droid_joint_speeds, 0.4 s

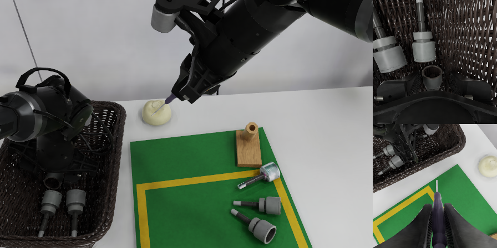R joints 25 104 -96 20 58 -41, 404 -61 253, 31 48 -82, 84 -54 0, 10. L joints -27 131 -98 26 59 -25, 450 172 35, 20 30 -93, 21 92 34, 47. Camera 5 -9 583, 70 -10 -71, -14 -99 0

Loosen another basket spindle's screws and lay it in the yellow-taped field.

[0.00, 0.00, 0.00, 0.00, 0.00, 0.00, 1.00, 0.00, 0.00, 0.00, 0.00, 0.01, 0.01, 0.57]
